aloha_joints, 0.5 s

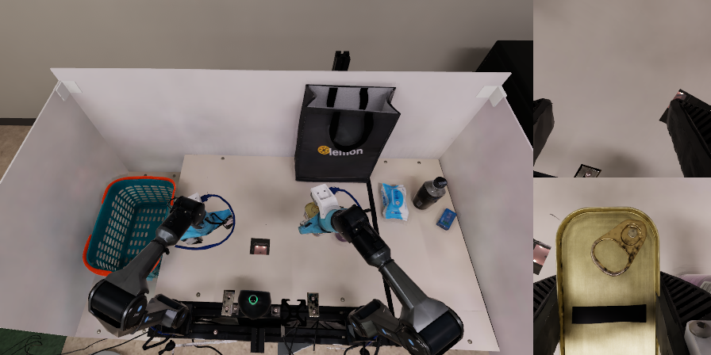R joints 31 69 -63 -4 63 10, 259 -144 355, 41 19 -89, 40 -92 -1, 52. L joints -23 77 -57 -2 64 -50, 241 184 272, 15 -9 -99, 45 -88 15, 83. Camera -114 -15 1198, 52 3 -85, 3 -100 -1
[-0.401, 1.348, -0.992, -0.027, 1.126, -0.866, 0.89, 0.535, 1.199, -1.100, -0.065, 1.092, 0.181, 0.57]

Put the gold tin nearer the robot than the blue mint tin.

[-0.401, 1.348, -0.992, -0.027, 1.126, -0.866, 0.90, -0.077, 1.047, -1.080, -0.016, 1.128, 0.041, 0.12]
